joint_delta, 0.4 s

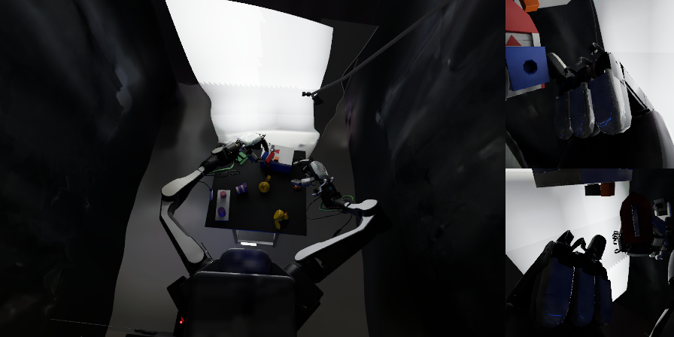R joints -56 -50 65 19 61 -13, 468 -188 149, 15 99 -2, -98 15 -14, 69, tips 38 119 69, 41 24 77, 23 74 5, 38 72 -10, 49 71 -26. L joints 11 -83 96 61 -19 -20, 547 -34 173, -37 -82 -44, 84 -50 21, 36, tips 33 -102 75, 34 -40 77, 17 -76 7, 31 -76 -4, 42 -80 -24. Camera -171 -5 1272, 51 2 -86, 4 -100 0

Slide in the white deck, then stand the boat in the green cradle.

R583546642066315626506t500500500i500500500 L435547377487707833464t500500500i500500500
